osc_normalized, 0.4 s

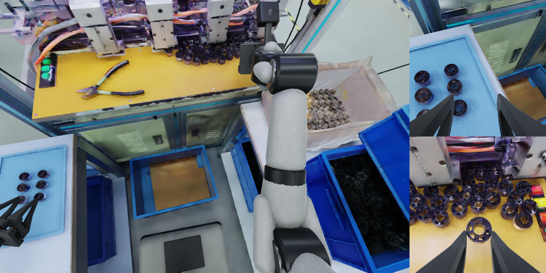R 644 -258 278, 80 -4 -60, -4 -100 1, 24. L 368 371 95, 82 -24 -52, -28 -96 0, 42. Camera 268 -40 652, 37 -14 -92, -16 -98 9

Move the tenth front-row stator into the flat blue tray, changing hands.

[-0.186, 0.268, -0.001, -0.008, -0.006, 0.330, 0.57, 0.063, -0.193, 0.170, -0.006, 0.002, -0.282, 0.07]
